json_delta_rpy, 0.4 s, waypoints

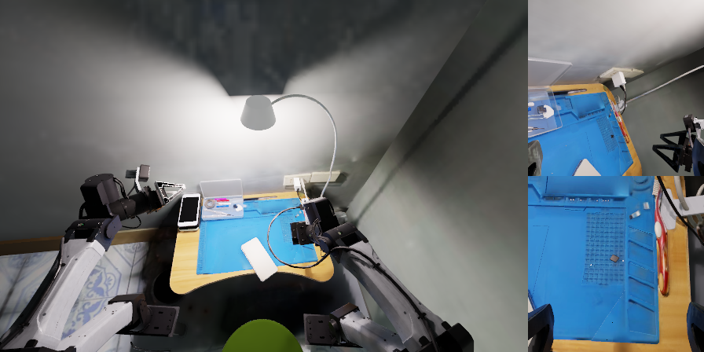R 269 -202 160, 51 11 -85, 21 -98 0, 84. L 306 213 290, 64 -71 -28, -26 -55 80, 92. Camera -57 -52 844, 62 0 -78, 4 -100 3

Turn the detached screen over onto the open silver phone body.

{"right": {"position": {"x": -2.5, "y": -11.8, "z": 15.6}, "rotation": {"roll": 0.2, "pitch": 0.9, "yaw": -0.4}}, "left": {"position": {"x": 0.0, "y": -0.1, "z": 0.1}, "rotation": {"roll": -0.1, "pitch": 0.0, "yaw": -0.1}}}
